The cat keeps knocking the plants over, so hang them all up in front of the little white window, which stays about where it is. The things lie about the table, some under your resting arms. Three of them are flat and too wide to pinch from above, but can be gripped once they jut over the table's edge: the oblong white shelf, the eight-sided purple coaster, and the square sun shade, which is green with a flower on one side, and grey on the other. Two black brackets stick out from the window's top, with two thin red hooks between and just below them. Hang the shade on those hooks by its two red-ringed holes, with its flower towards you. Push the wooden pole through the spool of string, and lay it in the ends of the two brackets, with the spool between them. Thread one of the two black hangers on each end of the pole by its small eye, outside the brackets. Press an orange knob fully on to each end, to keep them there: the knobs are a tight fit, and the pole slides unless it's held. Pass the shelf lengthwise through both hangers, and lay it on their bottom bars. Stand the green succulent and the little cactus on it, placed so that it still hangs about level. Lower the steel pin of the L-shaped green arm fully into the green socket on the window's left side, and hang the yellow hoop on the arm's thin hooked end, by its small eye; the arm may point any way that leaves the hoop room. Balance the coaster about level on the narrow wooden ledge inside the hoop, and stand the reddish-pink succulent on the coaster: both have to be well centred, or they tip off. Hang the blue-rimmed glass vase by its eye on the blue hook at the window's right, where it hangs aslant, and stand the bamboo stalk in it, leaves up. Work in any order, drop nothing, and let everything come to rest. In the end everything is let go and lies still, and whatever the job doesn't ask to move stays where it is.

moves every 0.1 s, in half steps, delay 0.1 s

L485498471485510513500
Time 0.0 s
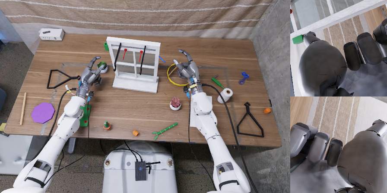C563 R535682396417471548467457416095e573676251 L441694395586479546467547582094e393673252

L469494439469520525500
L448476406478536535495
L443470389490548537495
L427482387504552536495
L423486389516554535500
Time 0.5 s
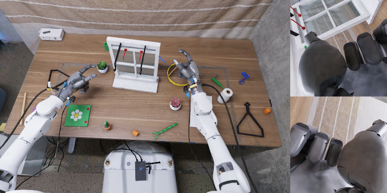C563 R535682396417471548467457416095e573676251 L431690372598509516482551584088e373660244

L411500398526552537500
L405506404532550539500
L404520420536544542495
L403528432540540546495
L404550452536532550500
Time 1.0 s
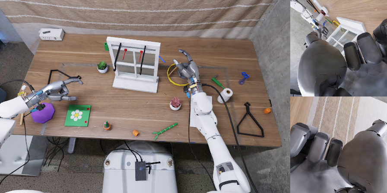C563 R535682396417471548467457416095e573676251 L411694347587546479511523597082e368650247

L404568468533524555500
L416580494520514553500
L425588516512504551500
L447574526504498540500
L463558528499496530500
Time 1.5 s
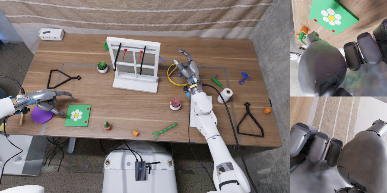C563 R535682396417471548467457416095e573676251 L390717343553582478516516598082e369649255

L483528519501498516500
L500504508
L502496502
hold
hold
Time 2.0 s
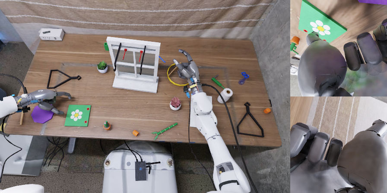C563 R535682396417471548467457416095e573676251 L388721346547586479513517598082e368647254

L502506502503504520500
L502512502506508540500
L510508500508512550500
L514510495508512552500
L516512493508512546500
L516512491506512538500
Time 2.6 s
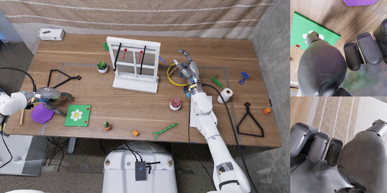C563 R535682396417471548467457416095e573676251 L387724347507598483513516598082e363642245

L512522491503506520500e503516484
L510530492500502506500e510530490
L505526488
L499514488
L491506480500496500500
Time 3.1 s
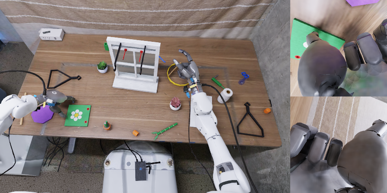C563 R535682396417471548467457416095e573676251 L388730344498599484514517598082e363643240

L485502471502492500500
L478500459500486502500e496498446
L476502449498484502500e499504436
L480500447500482500500
L480500447500482500500
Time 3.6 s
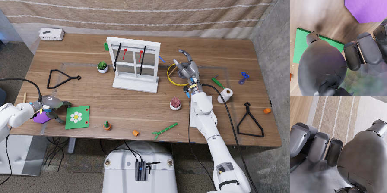C563 R535682396417471548467457416095e573676251 L384730336499599484502516599082e363643229

L485502443500482500500
L489502442500482500500
L495500440500482500500
L499500442500484500500
L503498444500484498500
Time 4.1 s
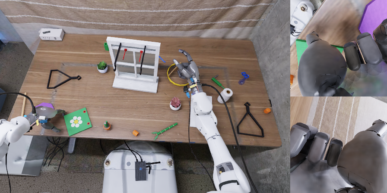C563 R535682396417471548467457416095e573676251 L381730322502599485487516598082e365644213

L507498444498482498500
L504500466498490500500
L505500486
hold
hold
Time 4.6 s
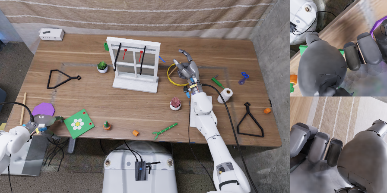C563 R535682396417471548467457416095e573676251 L383730315503599484480517597082e367645205

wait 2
L495498516500496500500
L491496532500494500500
L512496541500492500500
L536500538500490500500
L552502532502492500500
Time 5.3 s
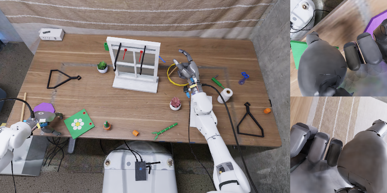C563 R535682396417471548467457416095e573676251 L384730322504599484474517595082e367647208

L553502524502494500500
L542504506500496498500
L536504490500496498500
L527504473500490500500
L526504459498488498500
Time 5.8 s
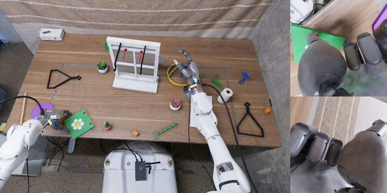C563 R535682396417471548467457416095e573676251 L392730323504599486467515593082e369650209

L528504451498486498500
L524502451498484498500
L530504455498484498500
L530504457500486498500
L532504462500488498500
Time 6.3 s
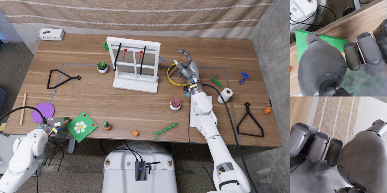C563 R535682396417471548467457416095e573676251 L397730313506599486455515588082e373652201

L528504465498490498500
L527504469498490498500
L525504471498490498500
L517490485498496496500
L508474498
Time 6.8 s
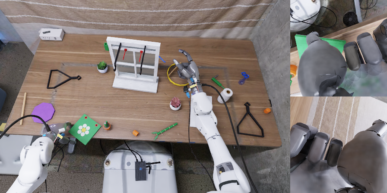C563 R535682396417471548467457416095e573676251 L402729306509599485448517584082e375653197

L496450508
L496438508
L498458508
L498484506
hold
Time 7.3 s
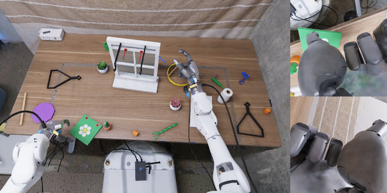C563 R535682396417471548467457416095e574676249 L401720307509599486448516584082e375651195

hold
R489518468486496509493 L474494503518492505492
R475534435475490519493 L448488508536484508492
R453542402463486520490 L426492497546478502489
R443538389455486516493 L412494496550478496493
R431522383453488512492 L384500493545472484487
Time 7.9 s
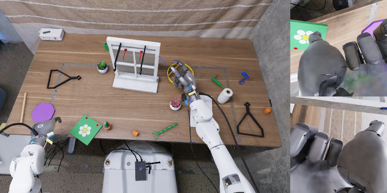C563 R528690380418472549480434428080e579675237 L389716312507598521439488578066e384651183

R427514385452488508495 L372500498543472474490
R421506386452488506492 L356498507537466470485
R423502389452490504495 L354500511530464465490
R419500392454490504493 L359500521520458463485
R421500396456490502495 L361504526512452463490
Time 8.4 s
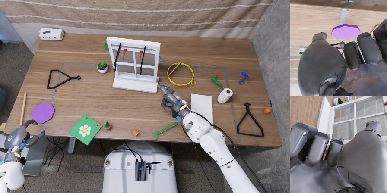C563 R509694353415489552490407464066e586670224 L359716314524582552415491552038e396657178

R419500400456490502493 L378508536505444472491
R417498404458492502500 L390512539499436480495
R422496416464494502494 L422512548498436490500
R424500421466494502500 L444510555496438500500
R431504433470494501500e572436583 L468510554498450506500
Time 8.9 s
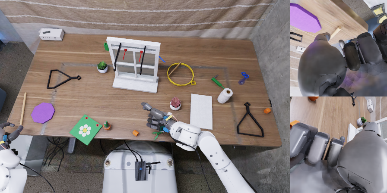C563 R491696329413506548494400501054e587668229 L331720320501581559400502499028e400672196

R437506439474494501500 L484512549498462506500
R449516442478494497495 L497514528498480502500e509524562
R449514444480492499495e539420608 L505506518
R447514446480494499495 L502502504
R445514446478494501500
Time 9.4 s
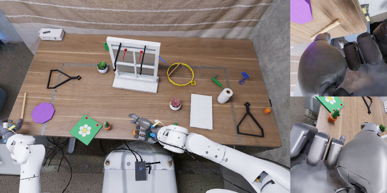C563 R478698317411514544495402521047e598653252 L329721326489581557402499482028e403680212

R437520437476494501495
R435522437478494501500
R423534430480492503493
R414550426480492505495
R413570434486492507500
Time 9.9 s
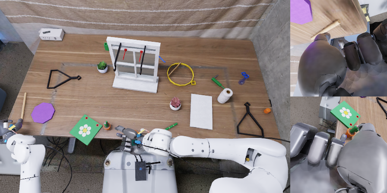C563 R459705301409518537497408538035e590651269 L329722326489581557402499482028e403680212

R415584446494492508500e437550517
R430604463511490512500e448544504
R443618479523486511500 Le512504501
R467616489524488507500 Le512506501
R480598499524490507500
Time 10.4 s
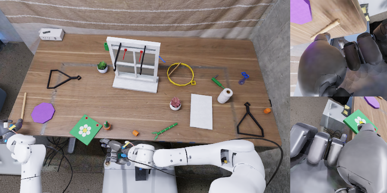C563 R442726296404503529504403525035e578662271 L329722326489581557402499482028e403680212

R494558500512494503500
R502530494
R500504496
hold
hold
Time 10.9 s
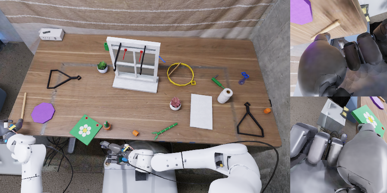C563 R441733296404500527505402520035e574666270 L329722326489581557402499482028e404681212

hold
R472502505
R447502512
R429496519
R431498523
R439500523
R447500520
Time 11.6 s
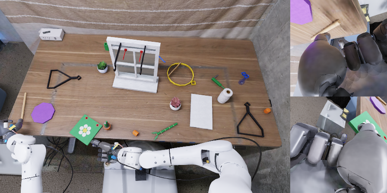C563 R426734299403500526505402521035e563669273 L329722326489581557402499482028e404681212

R457502518
R461500516
R479502513500500498488
R492502510500500498488
R501502512502500500485
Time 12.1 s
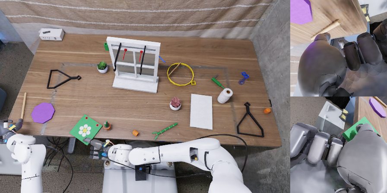C563 R419734301403501526504402521023e555670275 L329722326489581557402499482028e404681212

R498502510502500500490
R498500508500500500485
R500498506500502500489
R502500504500502500495
hold
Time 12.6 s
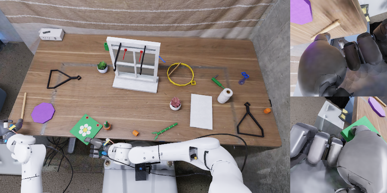C563 R419734303404500526505402520007e555670276 L329722326489581557402499482028e404681212

hold
R502482496
R502460492
R498446490
R496444492
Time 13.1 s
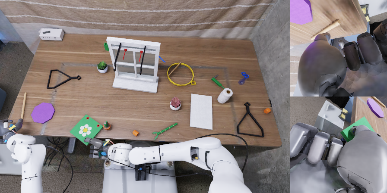C563 R419729301404501527504402520006e556670276 L329722326489581557402499482028e404681212

R498464496
R498482502
R500496504
R500496504
R500496504
R498496504
R498496504
R498496504
R498496504
R498496504
R500498504
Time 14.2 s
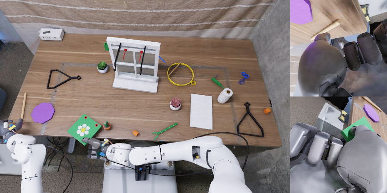C563 R419725300404501527505402520006e557668277 L329722326489581557402499482028e404681212

hold
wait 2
R504464510510490496497
R511428518520480491497
R524396535534472490497
R536390546539468488497
